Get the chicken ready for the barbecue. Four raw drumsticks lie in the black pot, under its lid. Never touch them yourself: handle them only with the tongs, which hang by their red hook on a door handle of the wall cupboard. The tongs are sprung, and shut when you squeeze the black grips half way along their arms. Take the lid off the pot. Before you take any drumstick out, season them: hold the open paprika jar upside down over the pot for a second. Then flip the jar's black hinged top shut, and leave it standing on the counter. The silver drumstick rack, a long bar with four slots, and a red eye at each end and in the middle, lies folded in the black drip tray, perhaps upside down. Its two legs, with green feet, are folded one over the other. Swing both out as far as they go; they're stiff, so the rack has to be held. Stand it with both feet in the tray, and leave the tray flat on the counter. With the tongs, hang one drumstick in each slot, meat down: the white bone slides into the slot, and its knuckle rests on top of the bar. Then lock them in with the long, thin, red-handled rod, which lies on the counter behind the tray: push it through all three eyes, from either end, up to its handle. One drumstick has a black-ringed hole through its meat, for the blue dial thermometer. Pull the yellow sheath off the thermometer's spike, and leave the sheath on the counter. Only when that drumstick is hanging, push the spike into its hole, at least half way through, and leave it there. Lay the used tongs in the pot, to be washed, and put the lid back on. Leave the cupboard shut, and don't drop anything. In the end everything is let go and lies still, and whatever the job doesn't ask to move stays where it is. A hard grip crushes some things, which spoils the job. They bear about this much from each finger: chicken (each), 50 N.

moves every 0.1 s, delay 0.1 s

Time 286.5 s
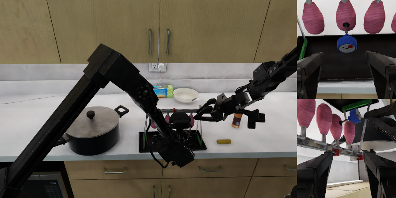C528 R546597400432565533456500410040 L522616398495532594600501505054

R506492493 L472472488498504501500
R506492493 L470474491498505501500
R506492493 L466476493498505502500
R506492494 L464477494498505502500
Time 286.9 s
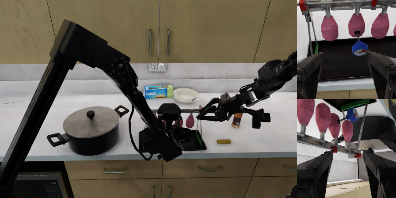C528 R548595397432565533456500410040 L514605393501534594600501499054

R506493493 L463478494498505502500
R505492493 L463479494498506501500
R506493493 L462480494498506501500
R505495496 L461483493498505502500
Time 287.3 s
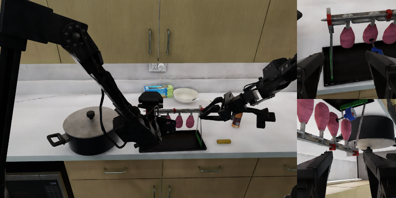C528 R550593395432565533456500410040 L503595391507535593600500492054

R502497498 L461484492498505502500
R501498499 L462484491498506502500
R501498499 L462486490498505502500
R501498499 L463486488498505502500
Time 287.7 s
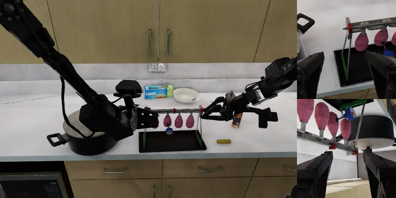C528 R551593394432565533456500410040 L491586389513535593599500486054

R501498499 L465489488498505502500
R500498500 L474495491498503502500
L478499491498502502500
L481500491499503502500
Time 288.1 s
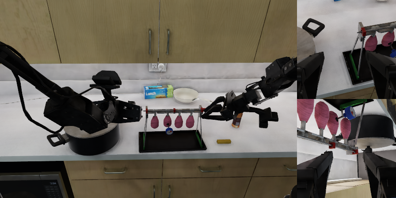C528 R551592394432565534456500410040 L482580386518535592598499482054

L482500492499502502500
L483502493498501503500
L487504493498501503500
L488505495498501503500
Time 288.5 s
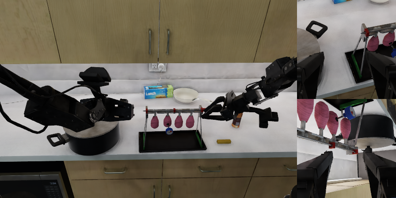C528 R551592394432565534456500410040 L477576383521534592598499479054

L489506495498501503500
L489506496498501502500
L489507496498501502500
L490507496497500503500
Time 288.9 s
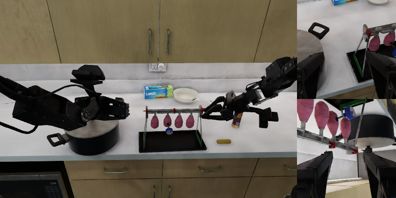C528 R551592394432565534456500410040 L474574382522533592597499477054

L493508496497500503500
L495510497497500503500
L496511498497500503500
L496511499498500503500
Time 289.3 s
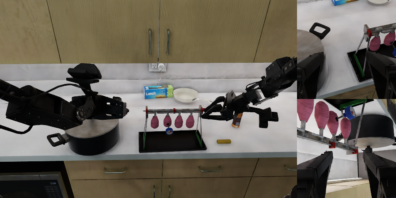C528 R551592394432565534456500410040 L473573381523533592597499476054

L496512499498500503500
L496511499497499502500
L497509499497499501500
L498506499
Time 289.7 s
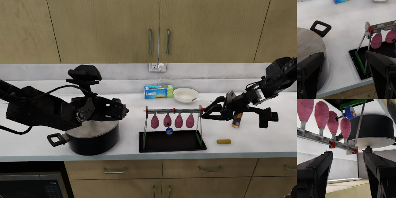C528 R551592394432565534456500410040 L472575381522534591597500476054

L499504500
L499502500
hold
hold
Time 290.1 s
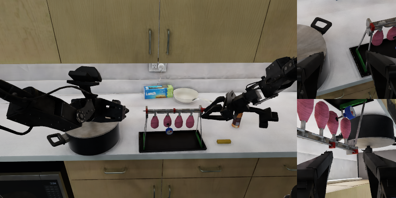C528 R551592394432565534456500410040 L472576381522536591597500477054

hold
hold
hold
hold
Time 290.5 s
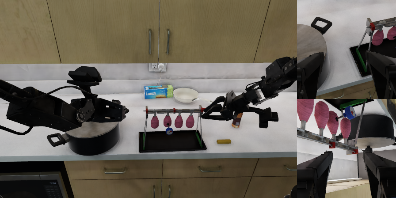C528 R551592394432565534456500410040 L472576381522536591597500477054

hold
hold
hold
hold
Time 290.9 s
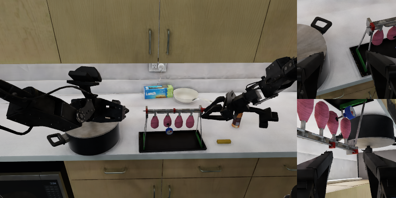C528 R551592394432565534456500410040 L472576381522536591597500477054

hold
hold
hold
hold
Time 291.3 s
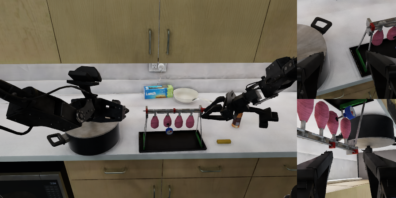C528 R551592394432565534456500410040 L472576381522536591597500477054

done
